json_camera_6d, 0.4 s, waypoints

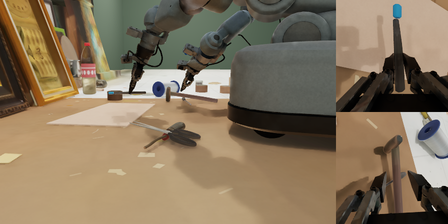R 71 -123 1352, -37 55 75, 23 -73 65, 39. L -153 -86 1103, -38 86 34, -13 -41 90, 15. Camera 215, 0 -98 -19
{"right": {"position": [0.071, -0.123, 1.352], "rotation": [-0.901, -0.408, -0.145, 0.226, -0.729, 0.647], "gripper": 0.039}, "left": {"position": [-0.153, -0.086, 1.103], "rotation": [-0.917, -0.297, -0.267, -0.128, -0.414, 0.901], "gripper": 0.015}}

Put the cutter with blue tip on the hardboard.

{"right": {"position": [0.071, -0.125, 1.354], "rotation": [-0.902, -0.406, -0.148, 0.225, -0.733, 0.642], "gripper": 0.039}, "left": {"position": [-0.152, -0.086, 1.203], "rotation": [-0.940, -0.340, -0.039, 0.127, -0.453, 0.883], "gripper": 0.000}}
